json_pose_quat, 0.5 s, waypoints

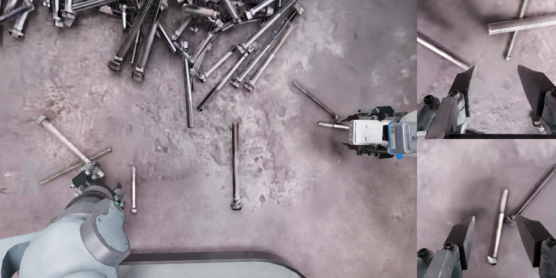R 295 -338 74, 0 15 -99, 100 5 1, 44. L 219 150 80, 21 9 -97, 73 64 22, 44. Camera 304 5 702, -3 -9 -100, -1 -100 9
{"right": {"position": [0.295, -0.338, 0.074], "rotation": [0.051, -0.689, -0.721, -0.054], "gripper": 0.044}, "left": {"position": [0.219, 0.150, 0.080], "rotation": [0.076, 0.414, 0.903, 0.085], "gripper": 0.044}}

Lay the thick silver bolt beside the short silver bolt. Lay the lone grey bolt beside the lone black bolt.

{"right": {"position": [0.304, -0.380, 0.062], "rotation": [0.046, -0.768, -0.636, -0.055], "gripper": 0.045}, "left": {"position": [0.251, 0.210, 0.081], "rotation": [0.074, 0.776, 0.625, 0.044], "gripper": 0.045}}
